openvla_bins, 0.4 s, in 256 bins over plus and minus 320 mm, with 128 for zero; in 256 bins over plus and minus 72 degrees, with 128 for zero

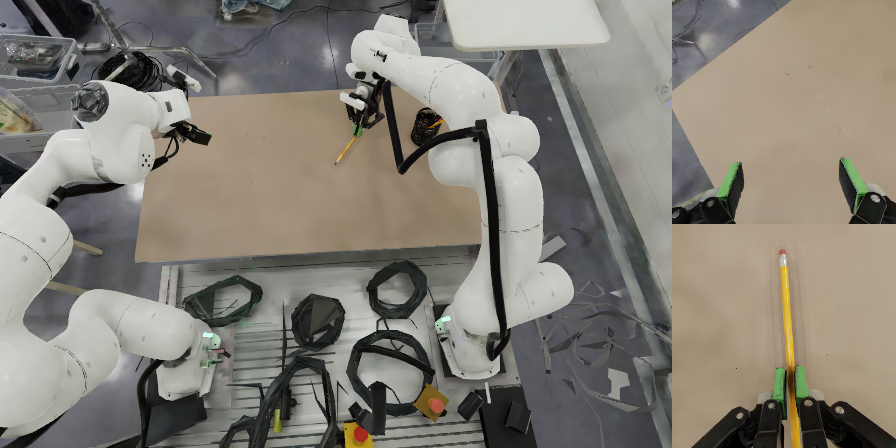R 69 -295 1233, -25 75 61, -83 -49 26, 6. L -359 -239 974, 14 -11 98, 87 49 -7, 80. Camera 1057, 0 -40 -92

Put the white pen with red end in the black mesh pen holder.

128 119 108 135 146 137 1 128 128 128 128 128 128 255
